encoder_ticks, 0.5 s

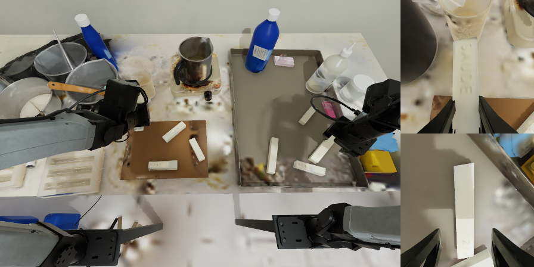R joints -25 90 45 -35 5 23, 242 -451 68, 12 -16 -98, -77 -64 1, 55. L joints -24 99 46 1 -18 -22, 381 177 92, 67 0 -75, 3 -100 2, 24. Camera 53 -4 599, 42 -3 -91, -6 -100 0
1768,3073,2560,1654,2103,2310,55,1775,3171,2568,2062,1847,1792,24

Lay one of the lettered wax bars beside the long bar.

1768,3073,2560,1654,2103,2310,56,1485,3271,2739,1897,1737,1611,0
